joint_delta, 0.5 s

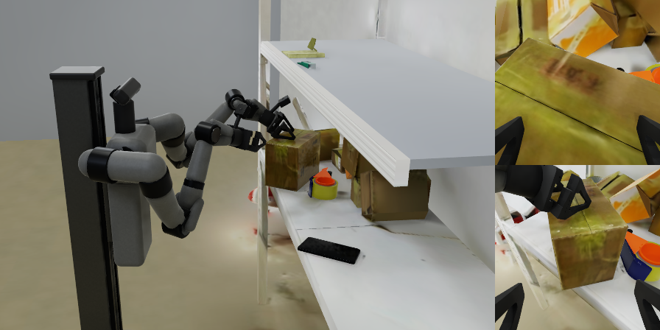R joints 1 -25 -63 -131 -6 85 7, 402 248 215, 58 75 -33, 79 -62 -1, 89. L joints -6 45 44 -125 45 80 -17, 543 443 180, 85 1 -53, 0 -100 -1, 89. Torso joints 419. Base. Camera 428 -1640 814, -2 94 -34, 100 2 0

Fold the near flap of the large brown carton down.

R500500500500500500500499 L509488500487505511511501
